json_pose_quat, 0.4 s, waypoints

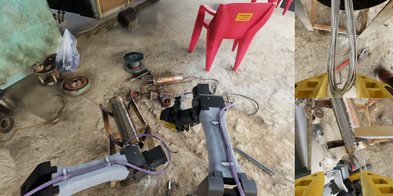R 286 -147 598, 30 74 -61, -8 -61 -79, 40. L 176 -31 427, 38 4 -93, 30 -95 8, 29. Camera -91 -66 1124, 70 -3 -71, -7 -100 -3
{"right": {"position": [0.286, -0.147, 0.598], "rotation": [0.428, -0.890, 0.104, -0.119], "gripper": 0.040}, "left": {"position": [0.176, -0.031, 0.427], "rotation": [0.012, 0.969, 0.156, 0.192], "gripper": 0.029}}

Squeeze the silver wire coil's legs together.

{"left": {"position": [0.224, -0.030, 0.435], "rotation": [0.015, 0.973, 0.140, 0.182], "gripper": 0.000}}
